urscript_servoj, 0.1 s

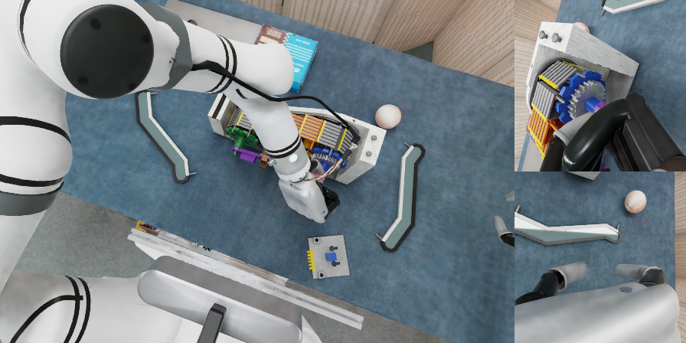R joints -27 -81 64 -93 44 -36 201, 349 -408 218, 43 40 -81, 88 -1 47, 31, tips 3 97 124, -7 125 146, -14 81 85, -30 80 74, -46 82 66. L joints -116 -81 16 -75 145 48 25, 315 -83 157, 68 -18 -71, -72 -29 -63, 11, tips 7 100 115, 27 111 141, 22 86 74, 40 82 70, 57 84 62. Camera 138 -5 751, 24 8 -97, 33 -94 1
servoj([-0.4685, -1.4157, 1.1250, -1.6284, 0.7707, -0.6360, 3.5033]) # right
rq_move(173) # right
set_thumb([0.003, 0.097, 0.124]) # right
set_index([-0.007, 0.125, 0.146]) # right
set_middle([-0.014, 0.081, 0.085]) # right
set_ring([-0.030, 0.080, 0.074]) # right
set_little([-0.046, 0.082, 0.066]) # right
servoj([-2.0217, -1.4091, 0.2806, -1.3026, 2.5266, 0.8433, 0.4345]) # left
rq_move(225) # left
set_thumb([0.007, 0.100, 0.115]) # left
set_index([0.027, 0.111, 0.141]) # left
set_middle([0.022, 0.086, 0.074]) # left
set_ring([0.040, 0.082, 0.070]) # left
set_little([0.057, 0.084, 0.062]) # left

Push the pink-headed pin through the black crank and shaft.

rq_move(167) # right
set_index([-0.008, 0.125, 0.146]) # right
set_little([-0.046, 0.082, 0.067]) # right
servoj([-2.0131, -1.4060, 0.2811, -1.3091, 2.5285, 0.8420, 0.4468]) # left
rq_move(255) # left
set_thumb([0.007, 0.100, 0.116]) # left
